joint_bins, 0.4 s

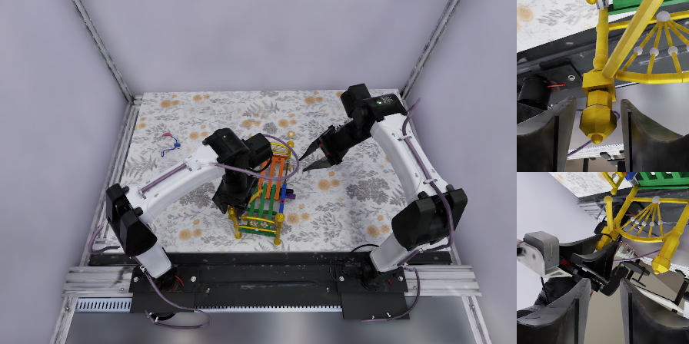R joints 15 92 96 -83 -40 61, 245 -102 275, -2 66 -75, -68 -56 -48, 26. L joints -53 95 95 -91 0 -31, 143 93 197, 0 1 -100, -37 -93 -1, 38. Camera -180 10 949, 51 2 -86, 0 -100 -2

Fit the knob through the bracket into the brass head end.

128 128 128 128 128 128 78 123 129 133 125 129 164 115
